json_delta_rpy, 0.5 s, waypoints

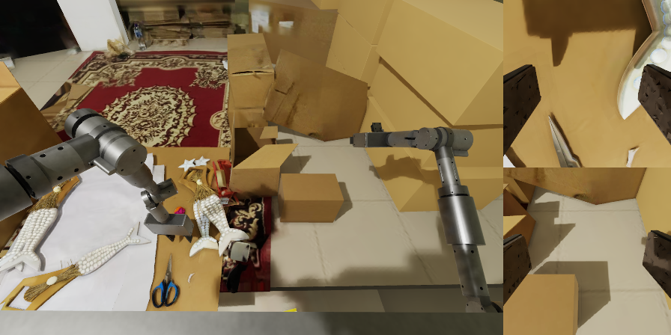R 736 -403 407, 76 1 -65, 3 -100 2, 78. L 531 274 65, 6 -14 -99, -12 -98 13, 66. Base. Camera 83 1 956, 68 -1 -73, 0 -100 1

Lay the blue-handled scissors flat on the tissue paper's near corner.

{"right": {"position": {"x": 0.1, "y": -0.1, "z": 0.1}}, "left": {"position": {"x": -132.9, "y": 33.8, "z": 18.9}, "rotation": {"roll": 7.7, "pitch": 3.4, "yaw": 10.3}, "grip": 0.84}}
